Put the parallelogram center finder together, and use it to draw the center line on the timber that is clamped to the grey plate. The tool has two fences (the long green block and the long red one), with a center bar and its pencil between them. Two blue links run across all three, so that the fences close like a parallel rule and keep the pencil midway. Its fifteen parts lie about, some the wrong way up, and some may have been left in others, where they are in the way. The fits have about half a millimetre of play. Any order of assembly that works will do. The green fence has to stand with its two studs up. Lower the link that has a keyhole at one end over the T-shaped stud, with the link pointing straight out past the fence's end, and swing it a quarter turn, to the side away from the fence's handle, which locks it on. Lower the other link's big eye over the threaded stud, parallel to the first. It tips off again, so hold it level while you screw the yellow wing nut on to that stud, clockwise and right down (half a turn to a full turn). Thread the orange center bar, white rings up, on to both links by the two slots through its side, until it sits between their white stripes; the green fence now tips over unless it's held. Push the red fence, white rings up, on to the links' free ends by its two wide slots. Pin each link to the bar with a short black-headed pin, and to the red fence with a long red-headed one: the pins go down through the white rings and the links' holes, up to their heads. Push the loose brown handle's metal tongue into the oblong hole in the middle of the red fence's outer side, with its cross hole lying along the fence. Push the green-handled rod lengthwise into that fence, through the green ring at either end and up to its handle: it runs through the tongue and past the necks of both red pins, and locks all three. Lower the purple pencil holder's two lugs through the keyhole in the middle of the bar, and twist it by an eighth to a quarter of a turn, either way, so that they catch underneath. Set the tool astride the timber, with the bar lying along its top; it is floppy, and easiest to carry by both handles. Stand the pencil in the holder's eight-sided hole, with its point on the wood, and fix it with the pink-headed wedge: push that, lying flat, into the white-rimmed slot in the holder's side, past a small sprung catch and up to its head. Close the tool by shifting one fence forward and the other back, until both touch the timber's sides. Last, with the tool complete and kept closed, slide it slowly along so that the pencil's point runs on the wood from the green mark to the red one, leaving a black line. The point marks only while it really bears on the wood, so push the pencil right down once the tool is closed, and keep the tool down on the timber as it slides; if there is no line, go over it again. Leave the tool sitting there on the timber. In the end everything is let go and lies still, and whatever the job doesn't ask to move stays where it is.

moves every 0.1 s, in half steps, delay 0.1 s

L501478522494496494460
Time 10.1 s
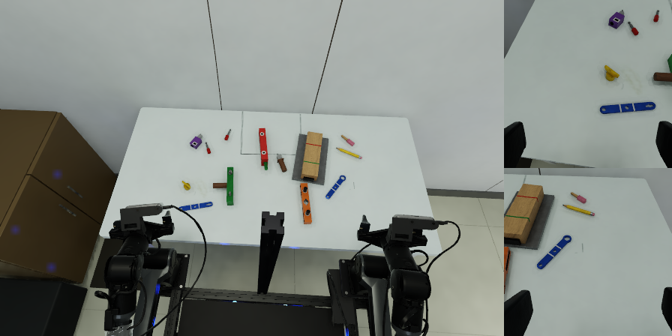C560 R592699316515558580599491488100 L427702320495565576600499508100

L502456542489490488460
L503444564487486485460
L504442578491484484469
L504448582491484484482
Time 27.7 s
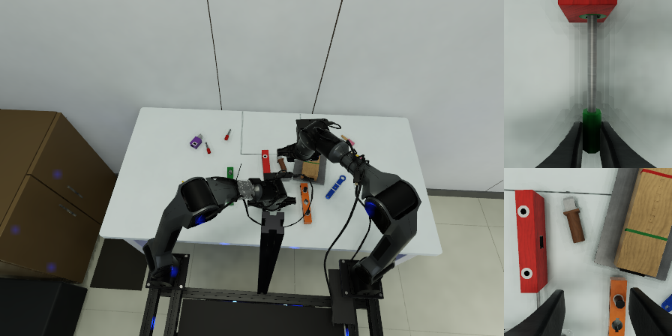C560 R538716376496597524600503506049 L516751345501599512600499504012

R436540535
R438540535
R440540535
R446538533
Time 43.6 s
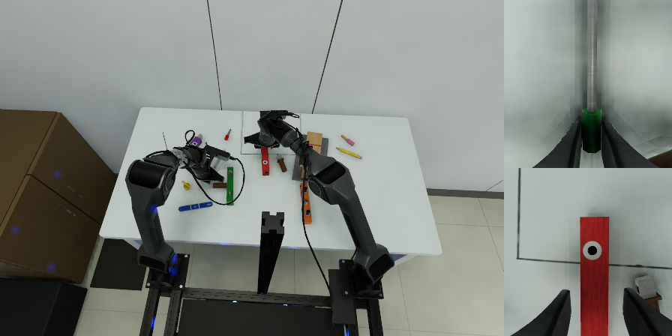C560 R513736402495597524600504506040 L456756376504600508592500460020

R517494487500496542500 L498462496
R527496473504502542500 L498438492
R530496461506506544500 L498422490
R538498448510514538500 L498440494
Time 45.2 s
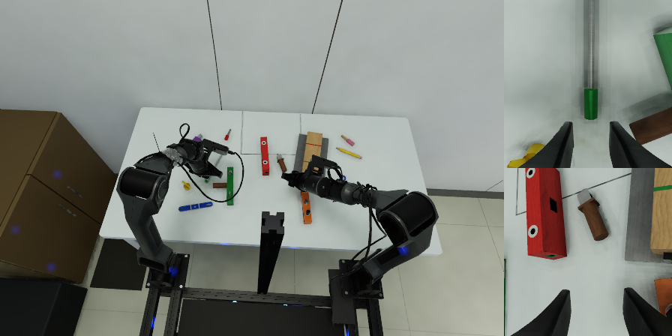C560 R537736366467577554590544493040 L455745375504600508592500460027

R546512454523508481500
R542512462521506481500
R533508478513506485500
R527508483513502481500
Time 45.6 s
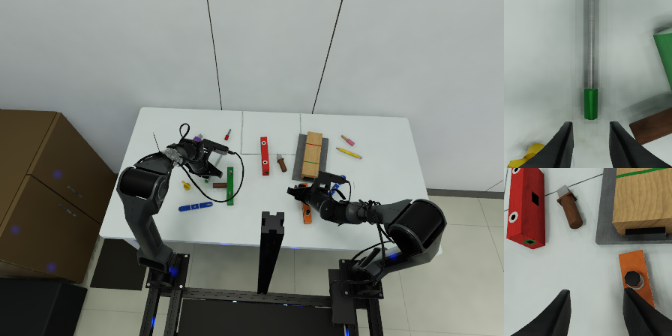C560 R544737358475573564592538494040 L455745375504600508592500460027

R523508483513500479500
R525510481513500477500
R525512485511502479500
R523512487509500476500
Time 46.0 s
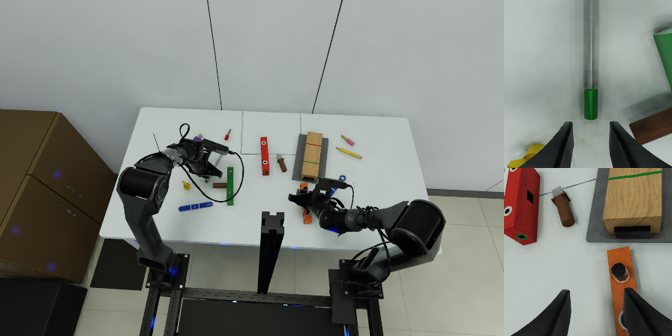C560 R546737355480570569595530497040 L455745375504600508592500460027

R523516487511500471500
R523516487510500467500
R522514493507500476500
R522514495509500472500
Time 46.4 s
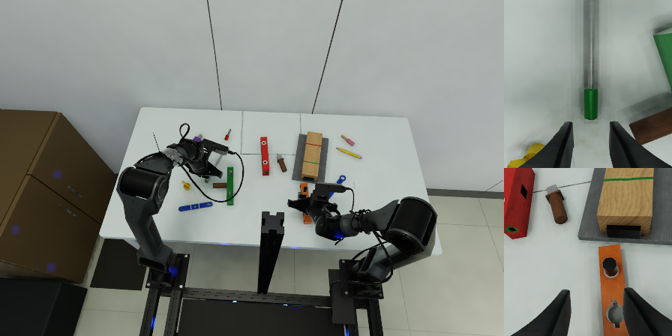C560 R547738353488568572598519499040 L455745375504600508592500460027

R520516495512500463500
R518512497511500469500
R514506501507502482500
R508502504504502492500
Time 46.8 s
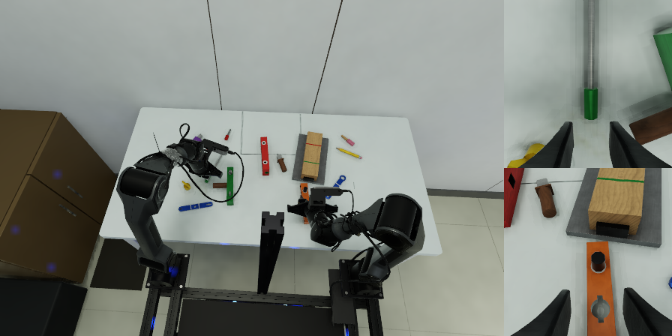C560 R549740351497566575600505500040 L455745375504600508592500460027

R506502504504502494500
R506502504
R506502504
R504500504
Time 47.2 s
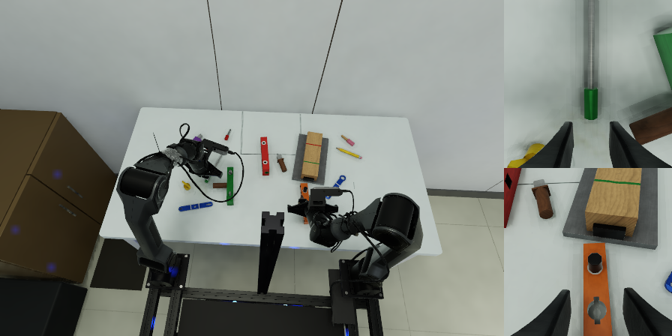C560 R549740351499565576600502500040 L455745375504600508592500460027

hold
hold
hold
hold
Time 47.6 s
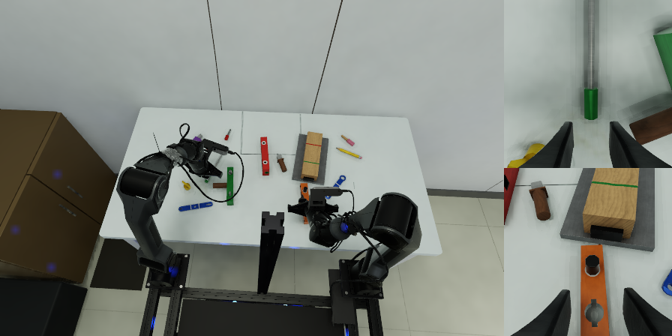C560 R550740352500565576600501499040 L455745375504600508592500460027

R499512516
R499522530
R497518528
R495518528
R495518526
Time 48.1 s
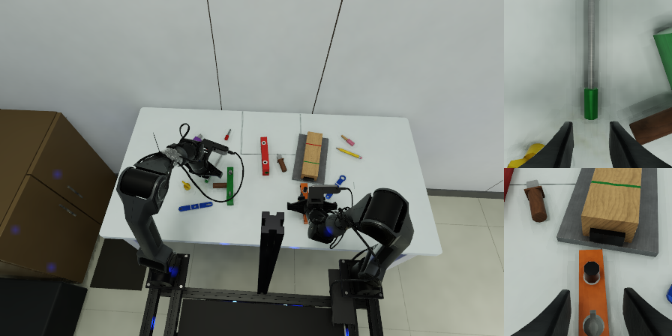C560 R550743355501565576600500499040 L455745375504600508592500460027

R497518522
R497516520
R497514518
R497512516
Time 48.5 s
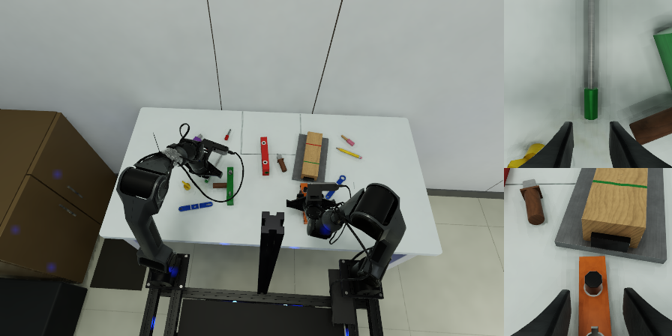C560 R550746359500565576600500500040 L455745375504600508592500460027

R497510514
R499510514
R498506510
R500506510
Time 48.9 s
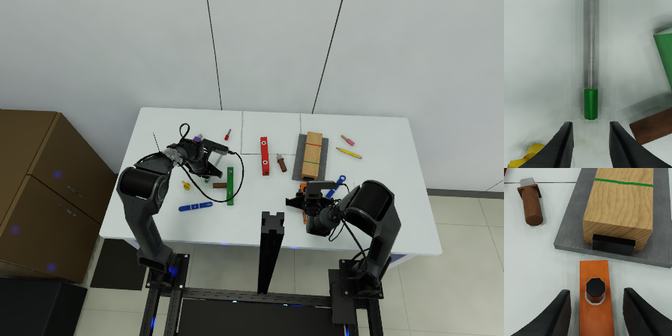C560 R549748361500565576600500500040 L455745375504600508592500460027

R500504510
R500504508500500502492
R500500506500500502492
hold
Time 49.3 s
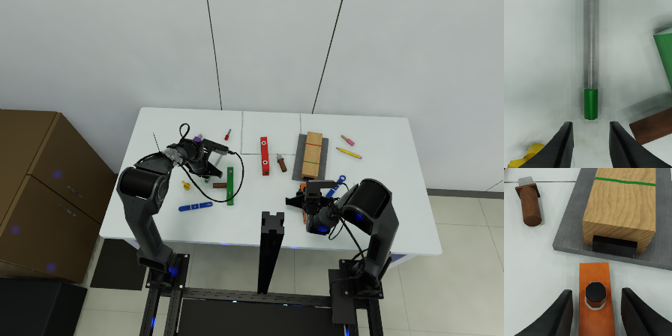C560 R549749362500565576600500500035 L455745375504600508592500460027

hold
hold
hold
R498500502500500502493
R498500500500500502493
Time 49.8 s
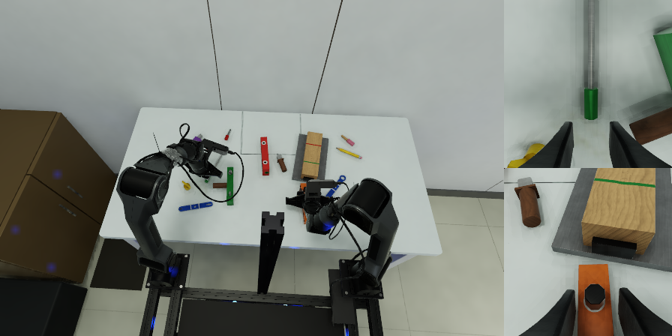C560 R550749362500565576600500500032 L455745375504600508592500460027

hold
hold
hold
hold
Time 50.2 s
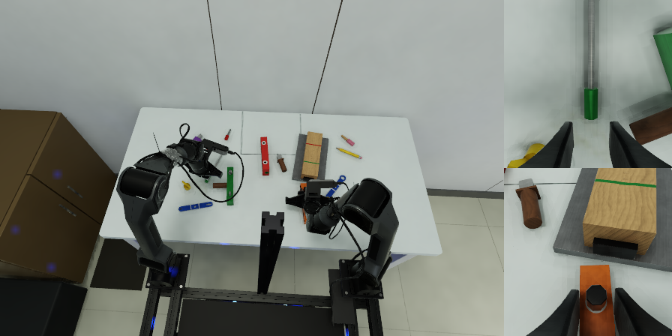C560 R549749363499565576600501500027 L455745375504600508592500460027

R500500500500500500474
R500500500500500500474
R500500500500500500488
R500500500500500500488
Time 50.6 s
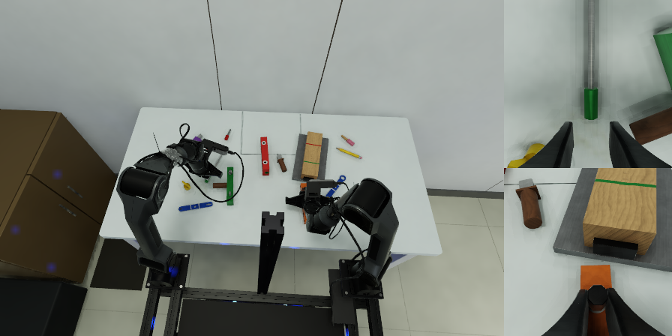C560 R549749363499565576600501500014 L455745375504600508592500460027

R500500500500500500488
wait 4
R500492498
R498484498
R498474498
R500468498
R500466498
R500466498
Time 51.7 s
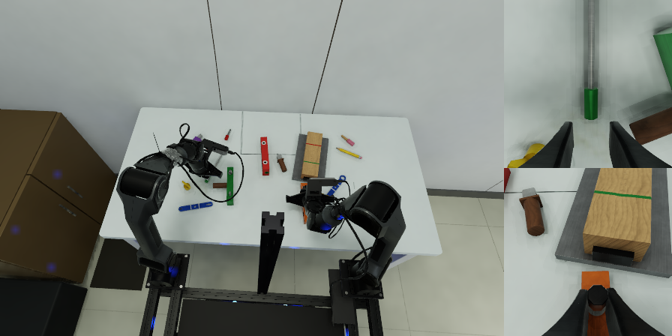C560 R549745363500565576600501500013 L455745375504600508592500460027

R498478498
R498488496
R496496496
R496498496
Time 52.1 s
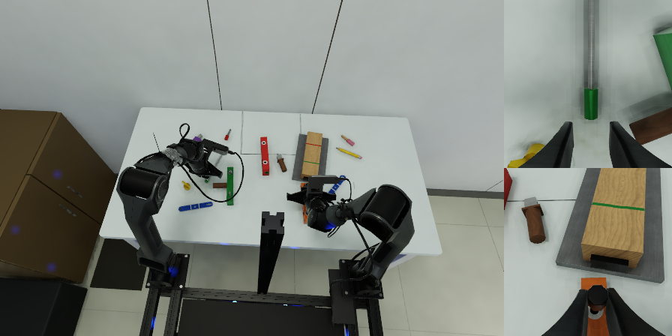C560 R550742363500565576600501499014 L455745375504600508592500460027

R496498498
R496498498
R496498498
hold
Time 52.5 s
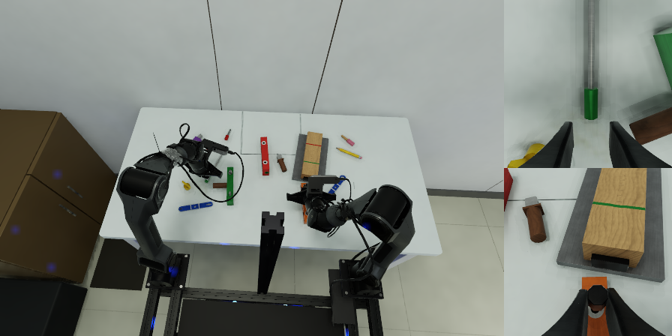C560 R550742363500565576600501499014 L455745375504600508592500460027

hold
hold
hold
R502482500498494506490
R502464498498488510490
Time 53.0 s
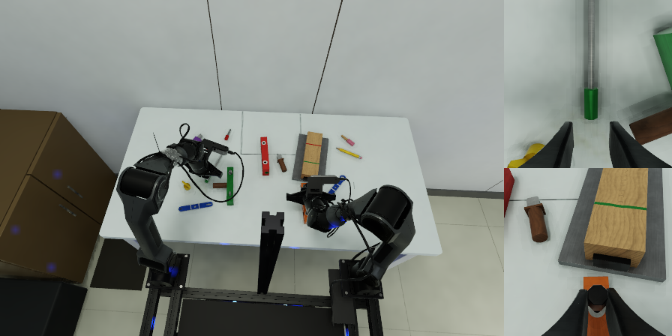C560 R549741362499565576600502500014 L455745375504600508592500460027

R514470489491476512490
R525488479484466509490
R542510464476462499490
R550522456472462491490
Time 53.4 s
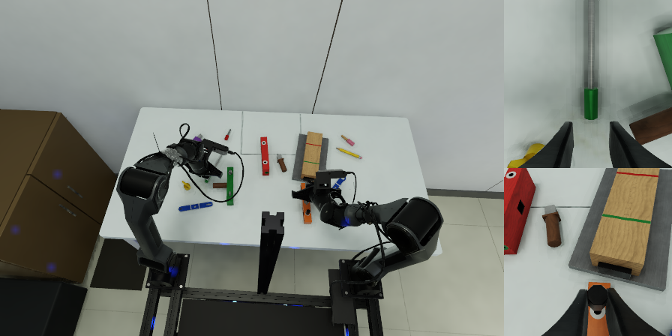C560 R551735362484567572599510512014 L455745375504600508592500460027

R558528451469464479490
R562530451471468471490
R570530451470472467490
R574528450468474467490
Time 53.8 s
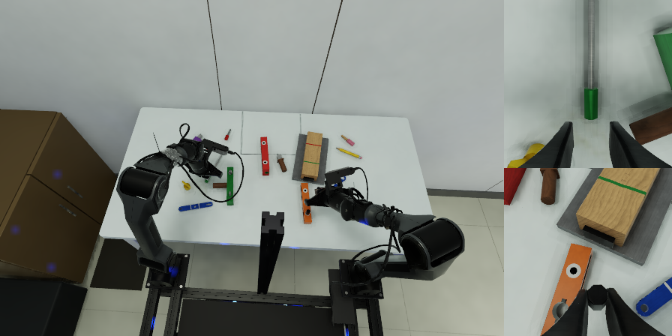C560 R560738355479579557596504529014 L455745375504600508592500460027

R574524454466474470490
R570520457467474472490
R564518461469476471490
R562516463469476471490
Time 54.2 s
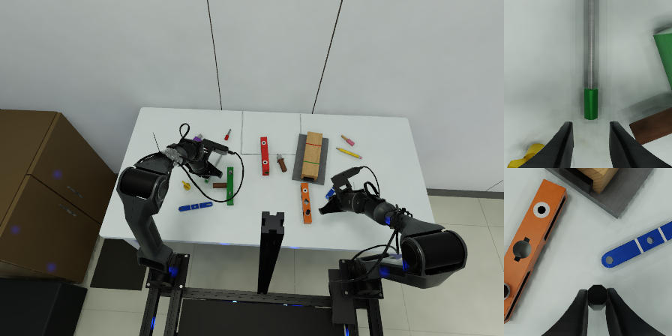C560 R571741348486591539590495543014 L455745375504600508592500460027

R560514467468476469490
R557514469468478467490
R553516469466476468490
R551516470466478468490
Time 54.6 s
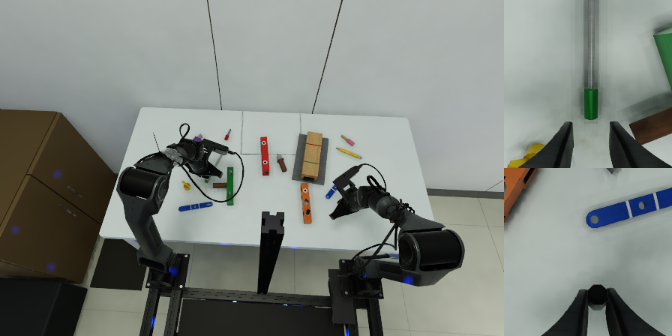C560 R580743344497597523581488557014 L455745375504600508592500460027

R547516472468478467490
R545514472468478467490
R543514474468478467490
R541512476468476467490
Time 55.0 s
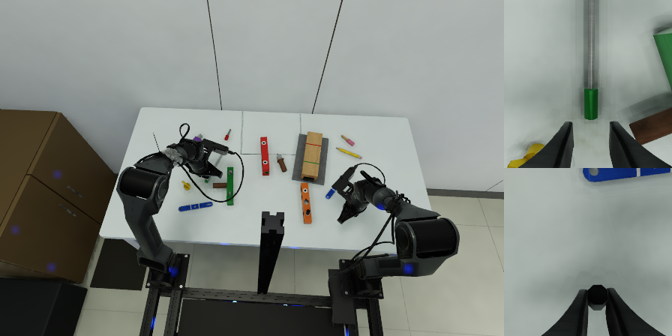C560 R587744340512599508570485570014 L455745375504600508592500460027

R539512478470476467490
R537512480470476465490
R535512480470476465490
R533510482470476465490
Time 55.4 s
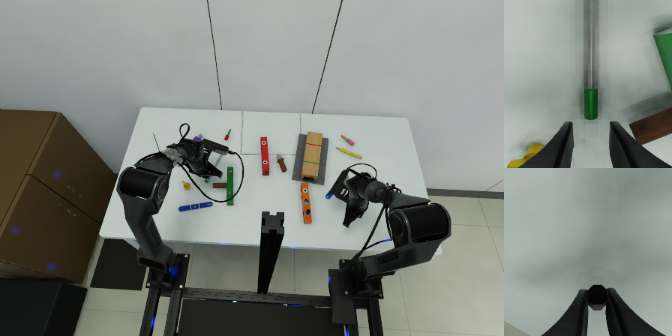C560 R592746338529596497556486581014 L455745375504600508592500460027

R531510484472476467490
R529510487472474467490
R525512487472474467490
R523510489472472467490
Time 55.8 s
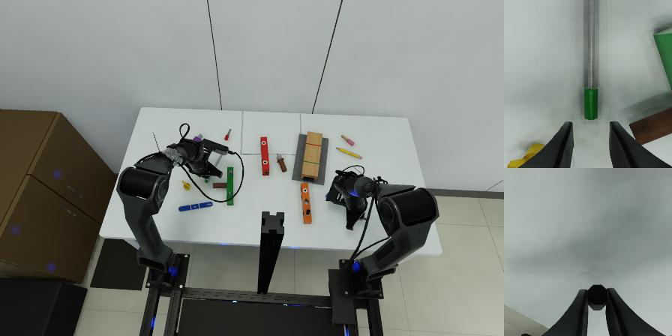C560 R595748336545589489541491591014 L455745375504600508592500460027

R520512491474474469490
R518514493477476471490
R516518493485486479490
R514518495493494486490
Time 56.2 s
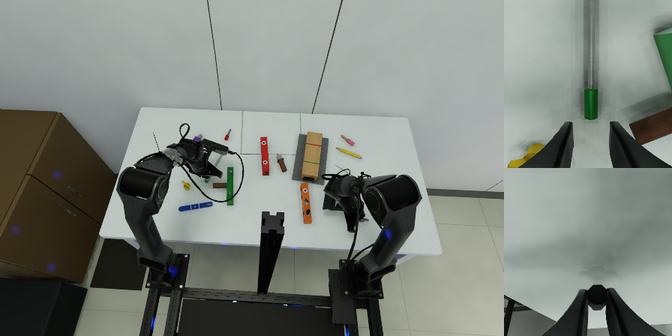C560 R597750335559580486525498597014 L455745375504600508592500460027

R512516495498500492490
R508518496
R506520496
R508520494
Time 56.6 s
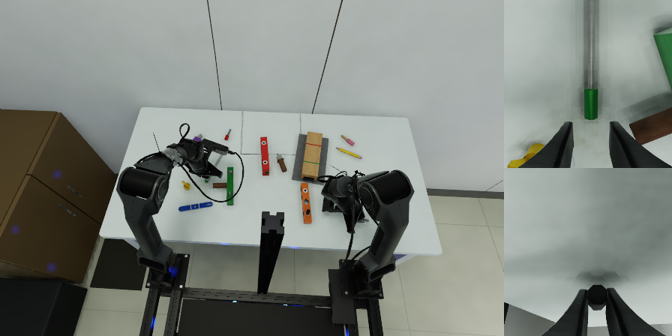C560 R598753335561578486524499597014 L455745375504600508592500460027

R510516494
R510512494
R508510492
R508510492
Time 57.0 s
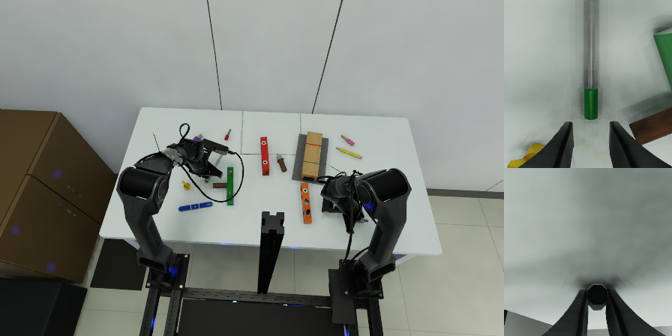C560 R598754336562577486524498597014 L455745375504600508592500460027

R506510492
R506510492
R508510492
R508510492
R506510492
R504506496498500498516
R500500500500500500516
R490486502500500500512
R480472503
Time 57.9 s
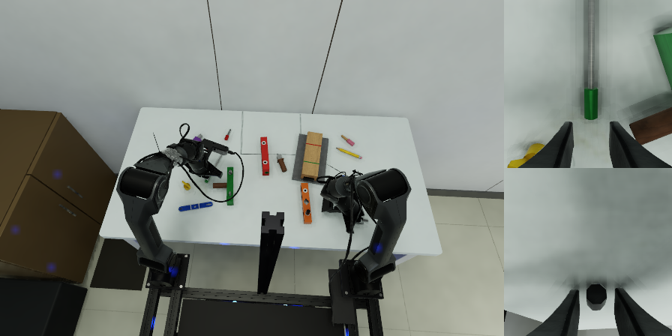C560 R598754336562578487524498597027 L455745375504600508592500460027

R470456501
R466446500
R468448498496490496500
R470454495494478496500
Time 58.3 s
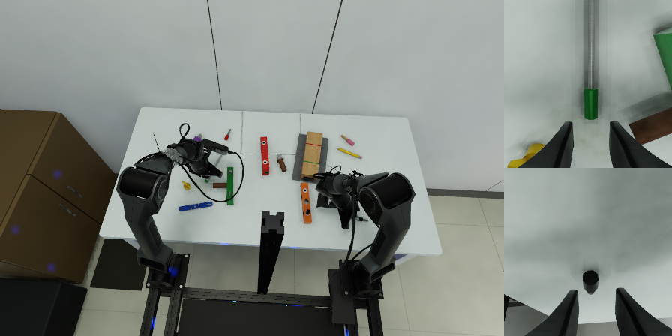C560 R592747338561579489523496597028 L455745375504600508592500460027

R470464493494466498500
R468472494494460498500
R468478492494458498508
R471482489492458496508
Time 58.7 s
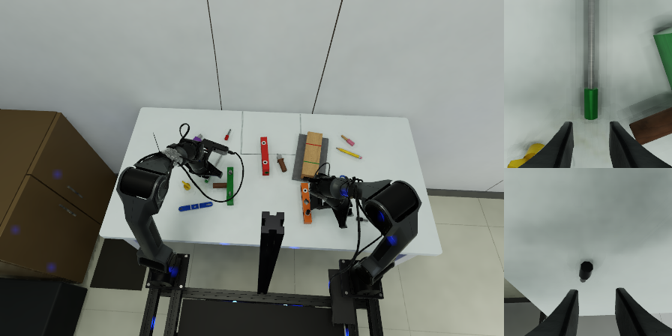C560 R584741339560580500504497600030 L455745375504600508592500460027

R475484487492456496500
R475486489494454496500
R475490489494454494500
R474494491496454496500
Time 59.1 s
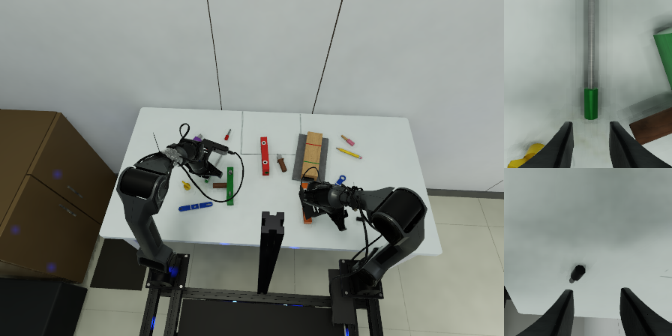C560 R577739338557581513479500598036 L455745375504600508592500460027

R474496491496454496500
R472496493496454498500
R470498493496454498500
R470500493496454500500
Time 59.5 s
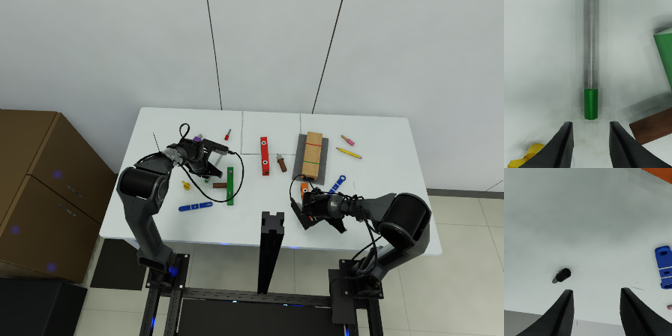C560 R571737337552582525454501589036 L455745375504600508592500460027

R470500491496452500500
R470502491498452498500
R470502493498452498500
R472502493498454498500
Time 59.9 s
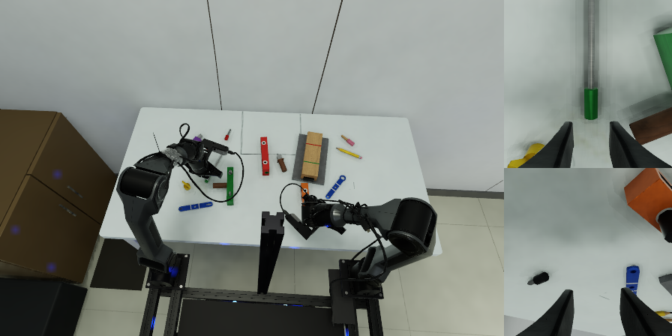C560 R564737336542583537433501574036 L455745375504600508592500460027

R472502495498454500500
R472504493496454500500
R472504493496452500500
R472504493498452498500
